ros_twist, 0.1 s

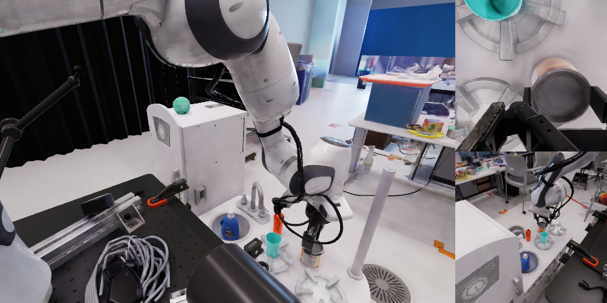R 647 -78 66, 0 1 -100, 96 28 0, 64. Camera 135 -319 619, 55 72 -43, 79 -61 0

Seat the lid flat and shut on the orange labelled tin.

twist: {linear: {x: 0.000, y: 0.000, z: 0.000}, angular: {x: 0.00, y: 0.00, z: 0.00}}
gripper: {position: 0.024}
